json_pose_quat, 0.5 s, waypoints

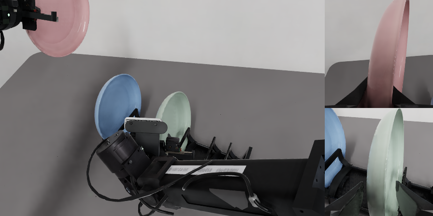R 338 29 136, 90 -3 -43, 0 -100 7, 40. L 447 316 377, 91 4 -41, 0 -100 -8, 10. Camera -45 -35 632, 69 10 -71, 15 -99 0
{"right": {"position": [0.338, 0.029, 0.136], "rotation": [0.029, 0.847, 0.018, 0.531], "gripper": 0.040}, "left": {"position": [0.447, 0.316, 0.377], "rotation": [0.035, -0.839, 0.021, -0.543], "gripper": 0.010}}

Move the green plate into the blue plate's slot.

{"right": {"position": [0.355, 0.031, 0.126], "rotation": [0.015, 0.848, 0.017, 0.529], "gripper": 0.000}, "left": {"rotation": [0.036, -0.839, 0.021, -0.542], "gripper": 0.000}}
